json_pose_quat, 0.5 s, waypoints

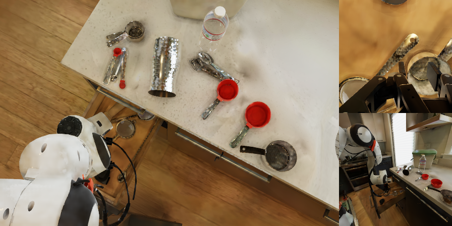R 437 103 -261, 0 0 -100, -10 100 0, 32. Camera 384 -175 884, 19 4 -98, 23 -97 1
{"arm": {"position": [0.437, 0.103, -0.261], "rotation": [0.003, 0.050, -0.999, 0.002], "gripper": 0.032}}

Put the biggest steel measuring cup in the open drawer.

{"arm": {"position": [0.432, 0.049, -0.148], "rotation": [0.000, 0.040, -0.999, 0.002]}}
